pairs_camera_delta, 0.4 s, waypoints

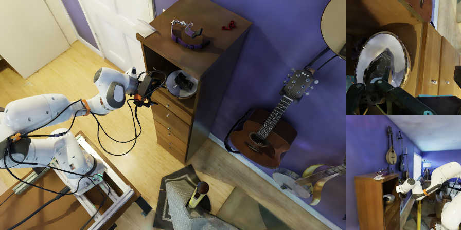R -60 -100 1133, 72 19 67, -42 88 21, 86. Camera 1327, 0 -45 -89

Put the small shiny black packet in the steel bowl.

position x=-21 y=+11 z=-10 rotation rx=+0.6 ry=-1.4 rz=+0.1 grip=+1
